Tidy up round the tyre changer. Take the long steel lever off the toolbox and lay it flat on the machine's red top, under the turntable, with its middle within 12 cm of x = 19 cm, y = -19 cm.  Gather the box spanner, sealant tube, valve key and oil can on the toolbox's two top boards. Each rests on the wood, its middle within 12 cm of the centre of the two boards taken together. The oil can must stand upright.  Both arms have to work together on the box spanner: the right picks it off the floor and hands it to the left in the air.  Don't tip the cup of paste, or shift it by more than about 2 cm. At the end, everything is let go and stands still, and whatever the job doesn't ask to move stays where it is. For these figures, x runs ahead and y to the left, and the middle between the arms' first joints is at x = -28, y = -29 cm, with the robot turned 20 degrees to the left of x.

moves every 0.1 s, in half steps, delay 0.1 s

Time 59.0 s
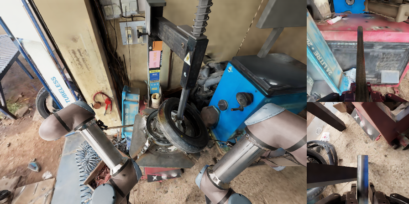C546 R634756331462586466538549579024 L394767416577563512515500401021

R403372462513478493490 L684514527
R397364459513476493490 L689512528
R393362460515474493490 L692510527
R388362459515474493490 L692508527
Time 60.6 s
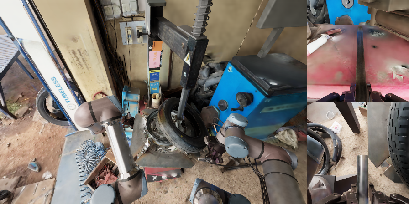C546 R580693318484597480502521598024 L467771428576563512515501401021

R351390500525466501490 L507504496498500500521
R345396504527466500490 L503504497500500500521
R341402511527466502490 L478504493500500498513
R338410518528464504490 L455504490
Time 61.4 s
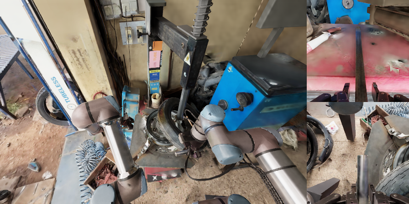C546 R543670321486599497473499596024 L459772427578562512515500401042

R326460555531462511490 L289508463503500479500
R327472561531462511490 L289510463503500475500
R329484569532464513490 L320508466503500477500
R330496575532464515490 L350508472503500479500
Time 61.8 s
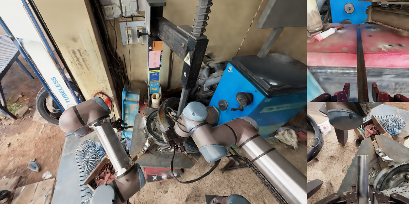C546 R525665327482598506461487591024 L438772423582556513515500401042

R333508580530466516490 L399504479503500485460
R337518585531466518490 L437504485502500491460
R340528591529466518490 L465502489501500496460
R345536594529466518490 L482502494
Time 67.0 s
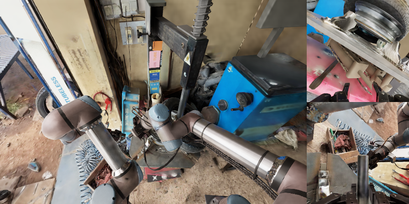C546 R477673354460588526438453563024 L444741379597521490503445417042

L490312402407508486510
L500300408404518491510
L508292414405526495510
L514286425406536500500
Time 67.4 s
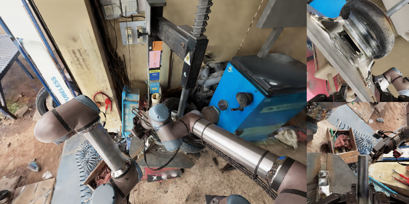C546 R477673354460588526438453563024 L443722368598511483498421439051

L520284432408544502500
L526290443413548505500
L528298451419550506500
L526330461433544505500
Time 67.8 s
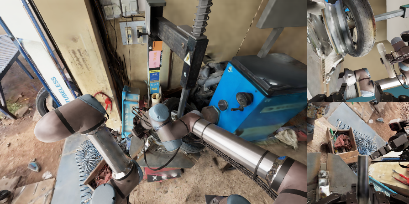C546 R477673354460588526438453563024 L445693358593499464491402480052

L522360470448538503500
L514406480466526503500
L508442490478516503500
L505470495488508503500
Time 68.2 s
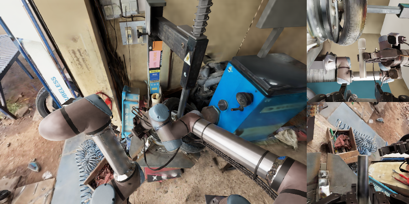C546 R477673354460588526438453563024 L447675354586490451491401505052

L502486500494504501500
L502494500
hold
hold
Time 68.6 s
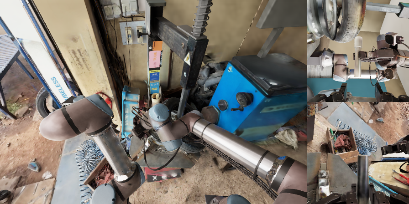C546 R477673354460588526438453563024 L448673354585488449492401509052

hold
L522500497
L545500492
L578498481
L605498473
L611496465
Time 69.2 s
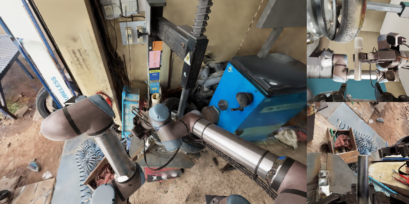C546 R477673354460588526438453563024 L451672353585488449492401509052

L610496461
L598494460
L585494461
L561496470500500500460
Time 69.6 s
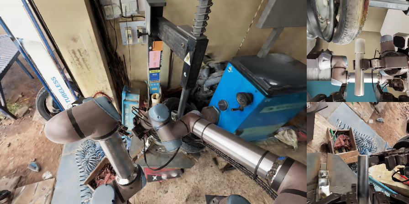C546 R477673354460588526438453563024 L465672349585488449492401509052

L540498479500500500460
L522500487500500500460
L511500493
L505500497502500500463
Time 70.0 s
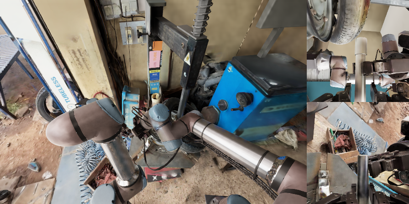C546 R477673354460588526439453563025 L471671346585488448492401509030

L504500499500500500476
L504500499500500500476
L502500500500500500476
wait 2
R498500498498500500527
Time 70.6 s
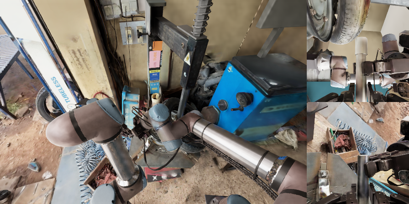C546 R477673354460588526438453563025 L471671346585489448492401509024

R498500498498500500527
R498500498498498500527
R498500498498498500527
R507484496500500500519
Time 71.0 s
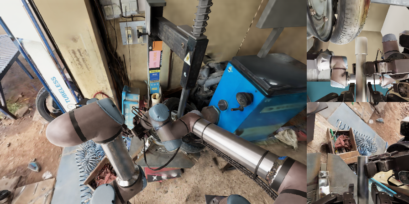C546 R477673354460588526438453563040 L472671345585489448492401509024

R517466492
R543434482500504500500 L482504510
R568406475500506500500 L464508522
R608394472500516500500 L429538540506498507490
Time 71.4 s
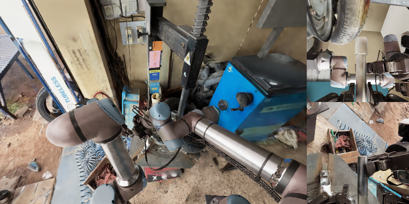C546 R479669353460588526439453563051 L471671346585489448492401509024

R639390471500522500500 L398566556511498512490
R669402475502532502500 L380608559519496522490
R687418477500538500500 L370640560525494531490
R701436482500546500500 L369668556531492538490
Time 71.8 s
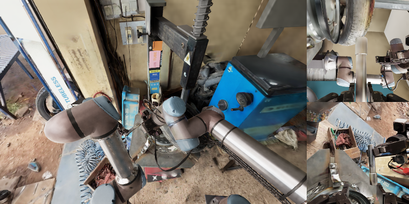C546 R494656350462588530444453568051 L461678351586495449496400504024

R710450484500548500500 L372686551534490544490
R715464489500552500500 L385686544535490546490
R717474491500554500500 L396678538532490544490
R707484493500552500500 L418650528527492537490
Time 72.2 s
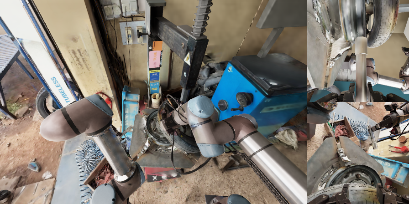C546 R519649349468587537459452578051 L446699357587516453514401491024

R696490495500550500500 L435622521521494530490
R663494497500542500500 L443614519521494528490
R633498497500534500500 L442616517523494528490
R587500497500524500500 L431642521526492535490
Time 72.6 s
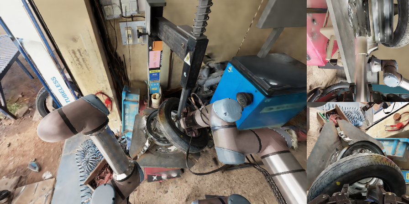C546 R543646348476587543476452584051 L438716360584533458528406481024

R553502498500514500500 L420668526531492540490
R528502498500508500500 L411688532535492546490
R514504499 L405702535538492549490
R506504499 L402708538538492549490
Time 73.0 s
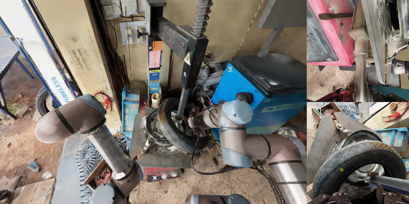C546 R551646348480587545482452586051 L429735363579551466543415471024

R504504499 L400712539538492551490
L400712541538492551490
L401712543538492551490
L403710544538492549490
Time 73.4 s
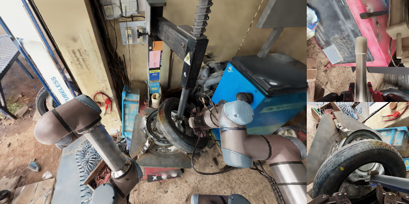C546 R552646348480587545483452586051 L419757368568569477559429461024

L405706544538494549490
L416682539532494542490
L428658534527496537490
L443630529521496530490
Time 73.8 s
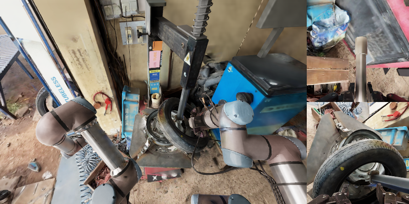C546 R552647348480587545483452586051 L406785374551585492574451453024

L452608525518498525490
L449616528520498526490
L443632531523498530490
L431660538526496535490
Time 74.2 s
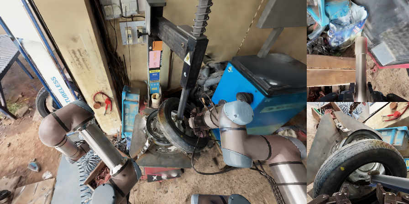C546 R552647348480587545483452586051 L400800377541591500579465450024

L423682542530496541490
L421700542530496541490
L421710542530496541490
L436710535524498534490
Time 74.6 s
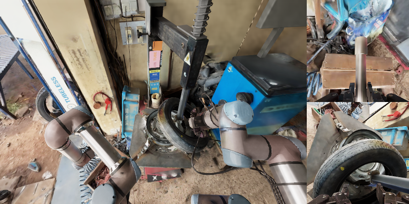C546 R552647348480587545483452586051 L391821382526596512584484448024

L450708525518498527490
L469686515512498518490
L483664508507498511490
L490630502503498505490
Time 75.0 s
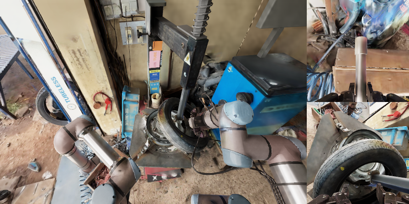C546 R552647348480587545483452586051 L384845386515597520585498448024

L496604501
L498570498
L498544498
L498524498500500500515
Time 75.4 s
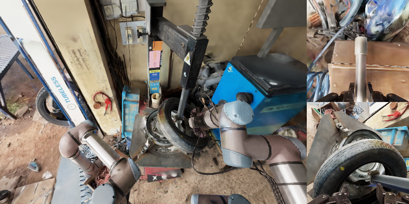C546 R552647348480587545483452586051 L384857386513597521586500448024

L498512498500500500515
L498506500500500500515
L500504500500500500515
L500504500500500500508
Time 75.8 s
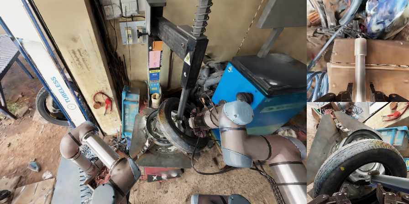C546 R552647348480587545483452586051 L383860386513597521586500448030

hold
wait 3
L502482498
L503460497
L517416511500506500500
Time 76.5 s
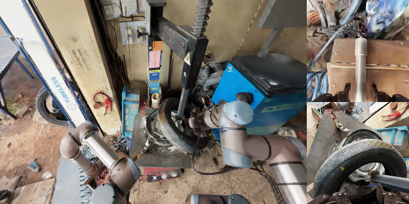C546 R552647348480587545483452586051 L384860386513597521586500448039

L526376527502510498500
L554350551501518496500
L578336573503526493500
L598340591502534491500
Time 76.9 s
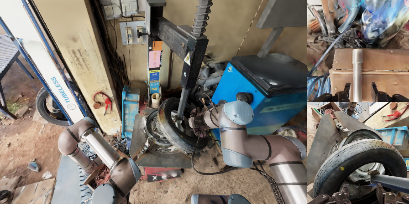C546 R552647348480587545483452586051 L387848389515597521584499445039

L613346604504538489500
L610370598504536489500
L602390590504534491500
L587412577502528491500
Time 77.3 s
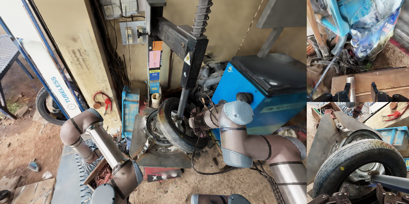C546 R552647348480587545483452586051 L399830400522596519575496434039

L576428567503526493500
L582424574503528493500
L591416586502532491500
L608398601504538491500
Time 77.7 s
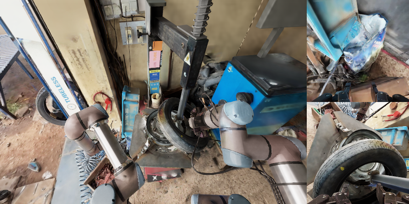C546 R552647348480587545483452586051 L408821408527595517567495426039

L623384612506544489500
L632372616506546489500
L639362617508548488500
L633364608508546488500
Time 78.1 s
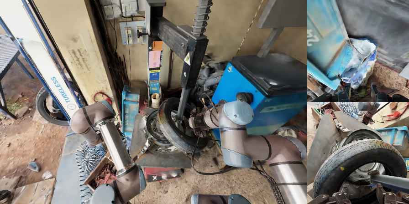C546 R552647348480587545483452586051 L423808422534593513552493415039

L624366597508544490500
L599386576507538492500
L579406558507530494500
L569414552507528494500
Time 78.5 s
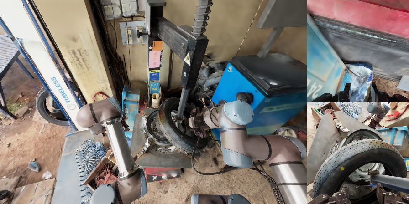C546 R552647348480587545483452586051 L438793433540591509535493407039

L566416549507526494500
L584400563509532494500
L601384578513536493500
L617372595515542493500
